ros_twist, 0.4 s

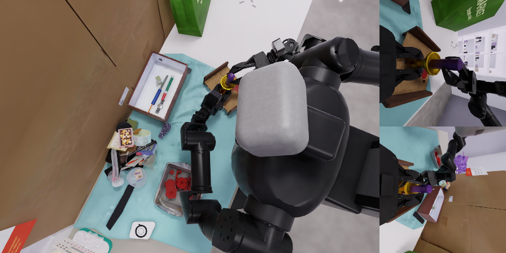R 190 -263 166, 67 69 -27, 72 -69 1, 27. L 191 -262 68, -20 -90 -39, -98 22 0, 20. Camera 199 141 1059, 7 -16 -98, -91 -41 0

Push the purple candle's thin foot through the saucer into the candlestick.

right_twist: {linear: {x: -0.001, y: -0.001, z: -0.015}, angular: {x: 0.00, y: 0.00, z: 0.00}}
right_gripper: {position: 0.000}
left_twist: {linear: {x: 0.000, y: 0.000, z: 0.000}, angular: {x: 0.00, y: 0.00, z: 0.00}}
left_gripper: {position: 0.000}
